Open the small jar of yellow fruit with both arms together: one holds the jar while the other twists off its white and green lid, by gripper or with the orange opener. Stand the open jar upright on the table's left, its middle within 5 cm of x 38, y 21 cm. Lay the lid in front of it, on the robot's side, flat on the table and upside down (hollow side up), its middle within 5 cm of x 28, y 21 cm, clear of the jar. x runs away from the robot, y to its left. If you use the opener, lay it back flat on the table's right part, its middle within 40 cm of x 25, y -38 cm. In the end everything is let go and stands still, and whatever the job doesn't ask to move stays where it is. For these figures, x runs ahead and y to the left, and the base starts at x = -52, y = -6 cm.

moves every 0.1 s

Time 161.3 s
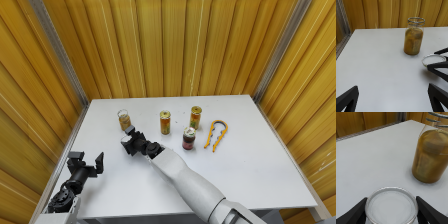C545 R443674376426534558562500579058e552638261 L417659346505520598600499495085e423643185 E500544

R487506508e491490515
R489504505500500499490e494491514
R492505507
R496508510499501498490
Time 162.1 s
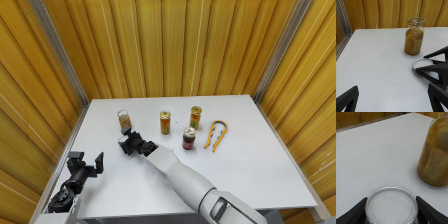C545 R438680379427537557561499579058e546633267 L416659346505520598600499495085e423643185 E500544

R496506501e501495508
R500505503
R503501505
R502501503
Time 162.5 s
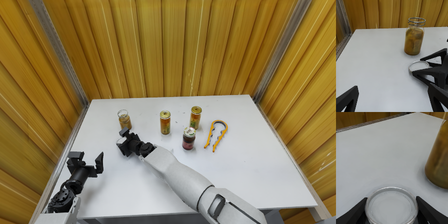C545 R436681378426537556560499580058e545632268 L416659346505520598600499495085e423643185 E500544

hold
hold
hold
hold
R500501501499501500509
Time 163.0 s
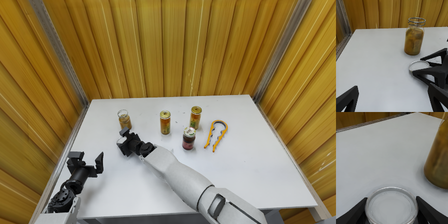C545 R436681379426536556560499580058e545632269 L416659346505520598600499495085e423643185 E500544

R500503500
R500503500500500499514
R501504499500500499507
hold
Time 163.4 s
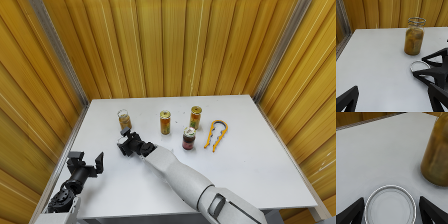C545 R437682380427537557561499579067e545631269 L416659346505520598600499495085e423643185 E500544

hold
hold
hold
hold
R500500500500500500510
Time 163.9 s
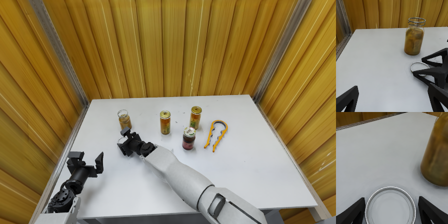C545 R437682380427537557561499579067e545631269 L416659346505520598600499495085e423643185 E500544

R500500500500500500510
R500500500500500500506
hold
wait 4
R507488495
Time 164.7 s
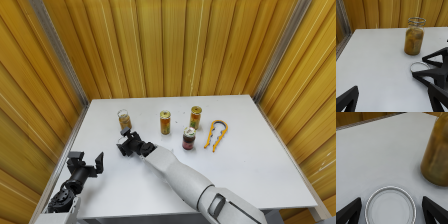C545 R437682380427537557561499579074e545631269 L416659346505520598600499495085e423643185 E500544

R513476489
R522466482
R533469480e551516487
R539472477e553515485
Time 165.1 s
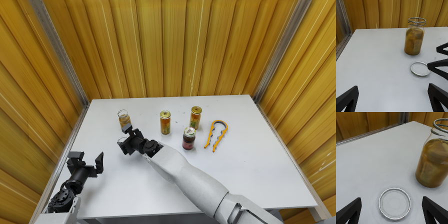C545 R444667372426537557561499579074e560637264 L416659346505520598600499495085e423643185 E500544

R539470476
R536468474
R534468473
R528473477
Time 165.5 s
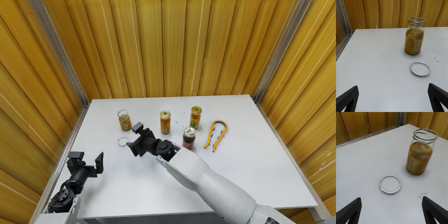C545 R459655363427537557561498579074e577641258 L416659346505520598600499495085e423643185 E500544

R524478482
R512489490
R505498496
hold
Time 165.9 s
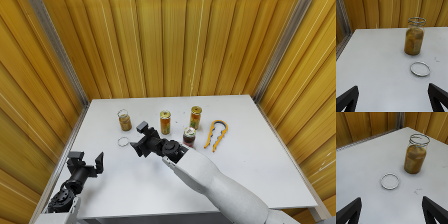C545 R463650360427537557561498579074e583641255 L416659346505520598600499495085e423643185 E500544

hold
hold
R499501499
hold
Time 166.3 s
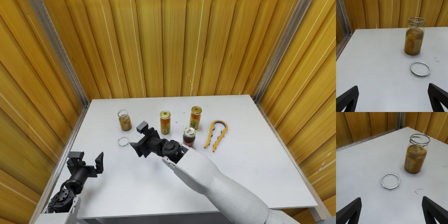C545 R463650360427537557561499579074e583641255 L416659346505520598600499495085e423643185 E500544

hold
hold
hold
hold
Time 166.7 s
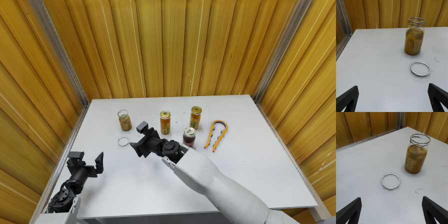C545 R463650360427537557561499579074e583641255 L416659346505520598600499495085e423643185 E500544

hold
hold
hold
hold
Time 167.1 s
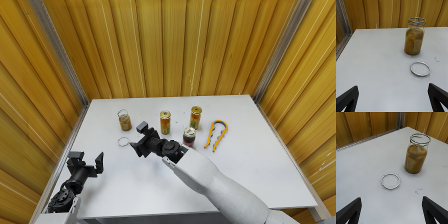C545 R463651360427537557561499579074e583641255 L416659346505520598600499495085e423643185 E500544

done
